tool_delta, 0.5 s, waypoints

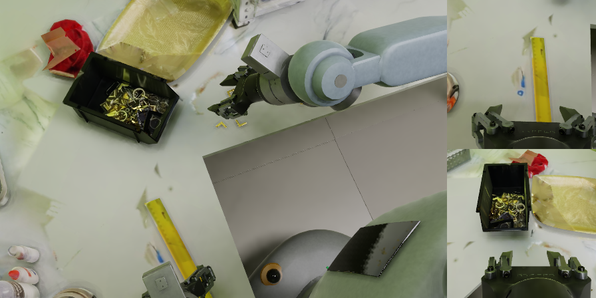R -13 847 389, -53 81 24, 42 0 91, 57. L -92 904 43, -16 93 32, 90 0 43, 95. Camera 978, 0 95 31, 100 0 0

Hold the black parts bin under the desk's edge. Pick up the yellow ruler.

R554464534500493498499 L502539519499494501501
